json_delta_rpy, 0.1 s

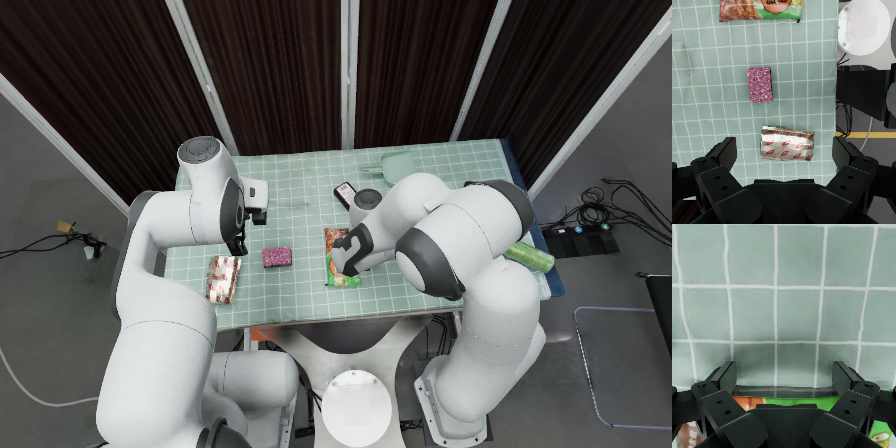R 388 -54 15, 0 0 -100, -100 -4 0, 85. L 332 246 311, 1 -1 -100, -100 2 -1, 85. Camera -102 48 1158, 47 -2 -88, -7 -100 -1

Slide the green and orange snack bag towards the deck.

{"right": {"position": {"x": -0.1, "y": -4.2, "z": 14.2}}, "left": {"position": {"x": 1.5, "y": -0.8, "z": -6.8}}}
